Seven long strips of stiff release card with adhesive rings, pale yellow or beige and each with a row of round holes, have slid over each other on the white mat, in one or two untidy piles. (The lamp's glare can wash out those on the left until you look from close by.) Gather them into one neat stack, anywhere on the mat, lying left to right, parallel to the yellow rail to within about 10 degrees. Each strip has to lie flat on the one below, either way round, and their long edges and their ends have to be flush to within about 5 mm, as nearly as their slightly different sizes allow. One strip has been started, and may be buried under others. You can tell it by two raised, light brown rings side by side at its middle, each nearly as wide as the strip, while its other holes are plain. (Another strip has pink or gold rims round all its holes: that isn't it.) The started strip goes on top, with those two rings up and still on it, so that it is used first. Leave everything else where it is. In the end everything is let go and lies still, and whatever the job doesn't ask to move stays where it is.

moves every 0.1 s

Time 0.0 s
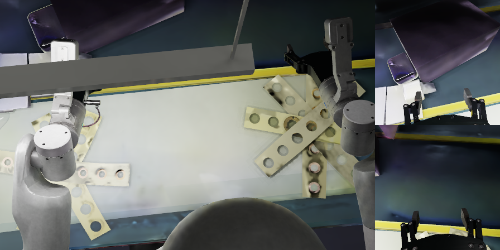C577 R560743347486557581598495521071e596733223 L444743336502558581600501497071e431734210

R503503497499493497500 L495503494498506503500
R506507494497485493500 L490506488496512505500
R514510493496484490500 L484508486495513507500
R514509494497484491500 L484509486495513507500
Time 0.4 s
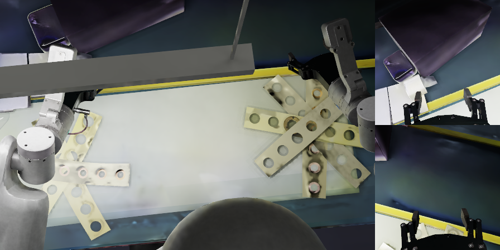C577 R561745345474561575591489541071e609725225 L442745331512563577598507480071e418726207

R513509494497484491500e550458507 L485509486495513507500e452462494
R514510493496484490500e546455509 L484509486495513507500e454458496
R513511492496483490500 L484510486494514507500
R513510493496483491500 L485510485494513507500
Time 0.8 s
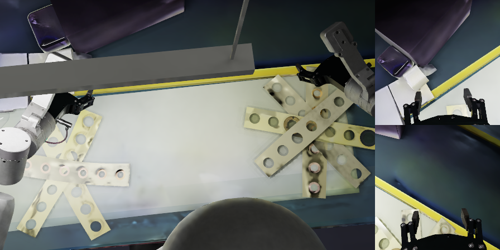C577 R564748342464568564576482562071e626709229 L437749325521570568591512459071e401711205

R513510493496483490500 L484509486495513507500
R513508494497483490500 L485509486495513507500
R512507495497484491500 L484509486495513507500
R512507495497484491500 L485509486495514507500
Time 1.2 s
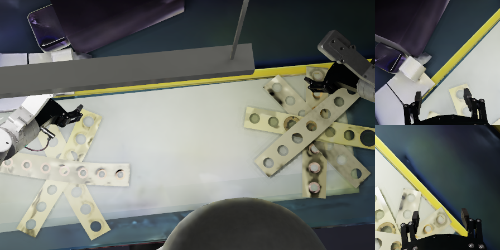C577 R568752339458576550555477580071e633695235 L432752319528576558579517441071e392696205

R511506496498483492500 L484509486495513507500
R512506496498483492500 L486510485494513507500
R512506496497484492500 L486510485494513507500
R511504497497484492500 L485508486495513506500
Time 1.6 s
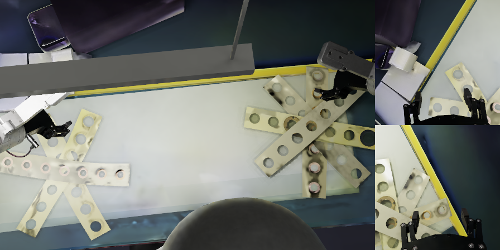C577 R572756335456583535529476593071e635690240 L427755313531583546564518425071e388685208

R510503498498484492500 L485508486495514506500
R509503498498484492500 L485508486495514507500
R507505498498484493500 L486507488495513506500
R507505498498484494500 L487507488495513506500
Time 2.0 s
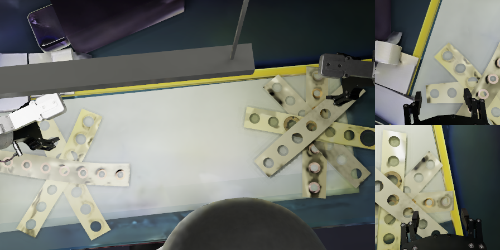C577 R576759332460589521502478598071e633690245 L422759306531589532544516412071e386680210

R507505497497484493500 L487507488496513506500
R507505497497483493500 L487507488496513505500
R506504497498483494500e497497516 L486507487495513506500
R507505497498484493500e497494516 L488507488495513506500
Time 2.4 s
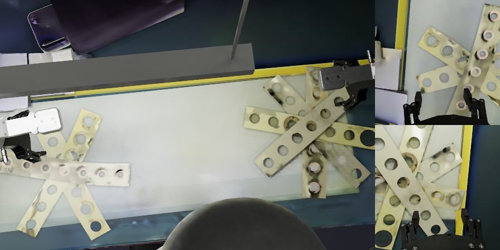C577 R579763329466594507475484596071e631691251 L416762300528594519524512404071e386681212

R510504497497484492500 L489507488495513505500
R507504498497483493500 L488507488496513505500
R505505497498485494500 L489506489496512505500e499497506
R505503498499488495500 L491505490496510504500
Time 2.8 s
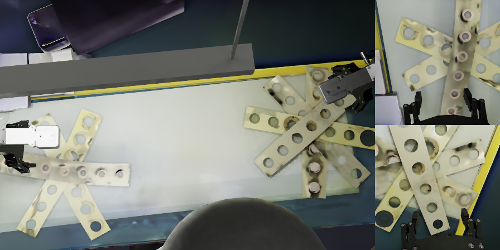C577 R582766327475597496453491588071e630690256 L412765295524597508505507400071e386682214

R506502499499490495500 L490503493497508504500
R505500501499494497500e500486510 L495502496499504502500
R504499502499495497500 L497502497499503501500
R505499502500495497500 L496503495498505502500
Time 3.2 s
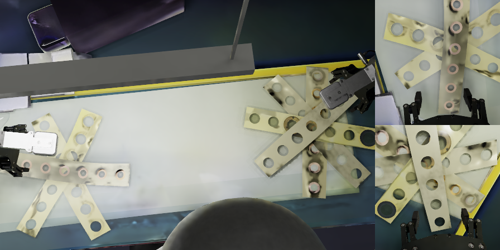C577 R584767326481598492444496583071e629686260 L410766293521598503497504400071e386682215

R503501500500494497500 L496503495498505502500e499495504
R503502498499493497500 L496503495498505502500e499493504
R503501499499493497500 L493502496498505503500
R502500501500496498500 L495502497499504502500
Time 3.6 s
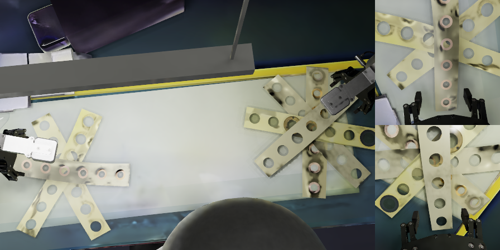C577 R586768325486598490437499578071e629684262 L408767291518598499489501401071e386681217

L499501499
hold
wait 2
R498510498500499500500 L501511496
R496521497499498500500 L503521493500501500500
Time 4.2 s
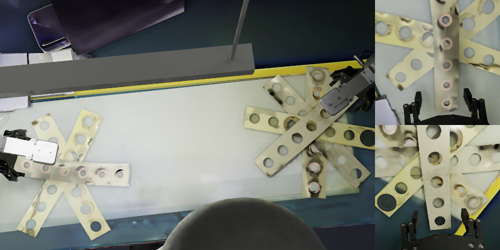C577 R586770326486599490436499576071e629684262 L408770290517598500488502401071e386682217

R496517495 L503516493
R496515496e499496505 L503514495499501500500
R497516497500499500500e499494505 L502516496
R499513499 L503517494499501499500
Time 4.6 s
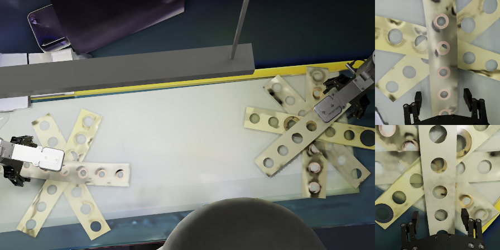C577 R584777324487598489434500575071e627684264 L409776288517598499487501401071e387684217

R499510501 L501514496e500500504
R499510499 L501511499e500499505
R499510498 L499507501
R500509498e499496504 L500507501
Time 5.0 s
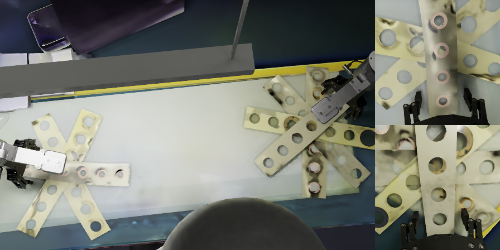C577 R584781324487598489434500575071e627685265 L409781288518598498486501401071e387684218

R500508498e499494505 L501507500
R500505502 L501507500
R499504502 L500507499
R499505500 L500506499
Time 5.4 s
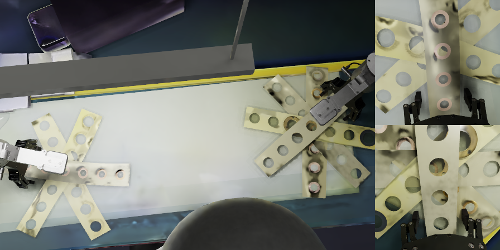C577 R584782324487598489434500575071e626684267 L409783288518598498486501401071e387686218

R500504500 L500504499
R500503499 L500504499
R500503499 L501504498
R500503499 L501504498
R500503499 L500504498
R500503499 L500504498
R500503499 L501504498
R500503499 L501504498
R500503499 L500504498
R500503499 L500504498
R500503499 L501504498
R500503499 L501504498
R500503499 L500504498
R500500499 L500501498
R500497499 L501498498
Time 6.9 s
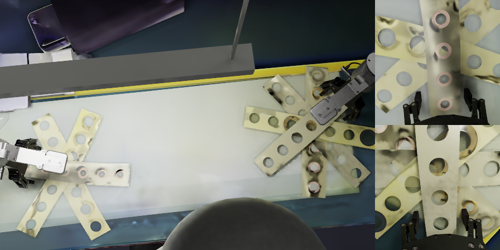C577 R584782324486598489434499575071e626684267 L409783288518598499486501401071e387686218

R500497499500500500473 L501498498499500500473
R500498499500500500473 L500499498500500500473
R501499500500500500484 L500500499500500500483
R501500499500500500494 L500500499499500500492
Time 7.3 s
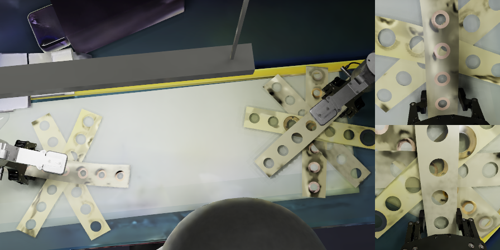C577 R584782324486598489434499575051e626684266 L409782288518598498486501401053e387685218

R501500499500500500494 L501500499499500500492
R501500499500501500494 L500500500500500500492
R501500500500500500504
hold
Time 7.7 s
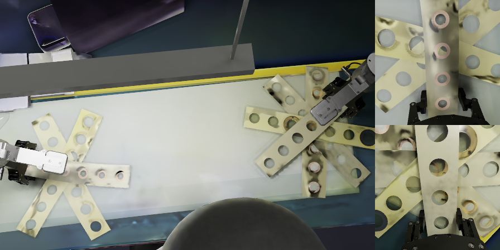C577 R584782324486598489434499575051e627684266 L409782288518598498486501401053e387685218

hold
hold
R500489500
R500477500
R486475501501504500500
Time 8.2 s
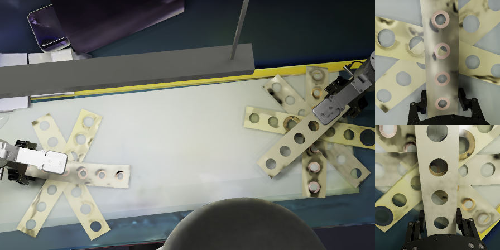C577 R583777323487598488435500576051e627682266 L409782288518598498486501401053e387685218

R473480500501507500500
R478489499500503501500
R476496499501504501500e497494508
R468499497501507500500e494495512
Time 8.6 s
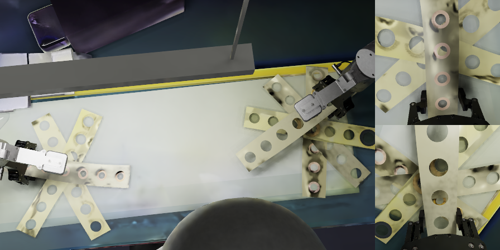C577 R573774322485598490442500582051e627681267 L409782288518598498486501401053e387685218

R462498497500506500500
R471499499500504500500
R471501497500504500500
R466502496500507500500
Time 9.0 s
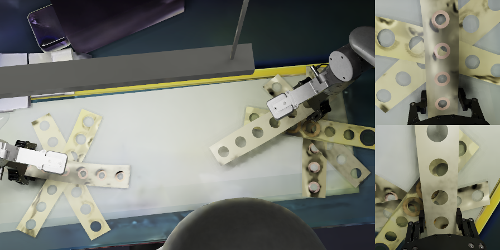C577 R561773321485599492451500587051e624682271 L409782288518598498486501401053e387685218

R461502494500507501500
R470501495500504501500e491498513
R470501496500504501500e489497514
R468499499501506499500
